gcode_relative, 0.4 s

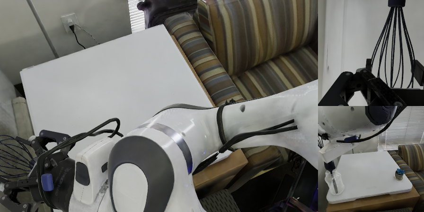R 726 448 403, 96 16 -23, -19 98 -8, 65. Camera 428 435 875, 26 -40 -88, -84 -54 0

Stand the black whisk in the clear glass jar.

G91 G1 X0.0 Y1.9 Z-6.5 A0.4 B-1.6 C0.2 S25.4
